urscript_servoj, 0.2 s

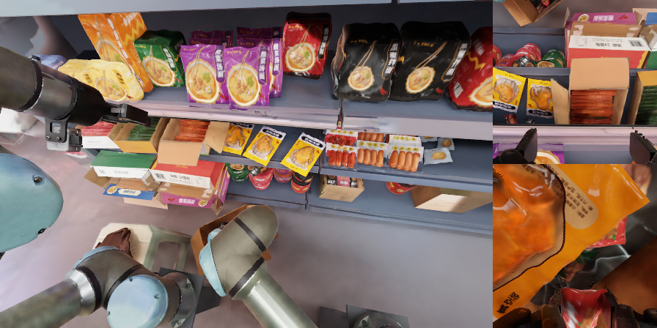R joints 144 -5 85 -183 -113 66, 349 225 155, 42 -6 -91, 22 97 4, 39. L joints 73 -128 113 -105 -82 -14, 372 374 978, 50 1 -86, 0 100 1, 87. Camera 85 11 1308, 51 17 -85, 17 -98 -9
servoj([2.5069, -0.0878, 1.4913, -3.1891, -1.9655, 1.1442]) # right
rq_move(140) # right
servoj([1.2748, -2.2269, 1.9666, -1.8277, -1.4228, -0.2458]) # left
rq_move(2) # left

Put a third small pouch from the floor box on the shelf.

servoj([2.5180, -0.1777, 1.5737, -3.1801, -1.9686, 1.1561]) # right
rq_move(139) # right
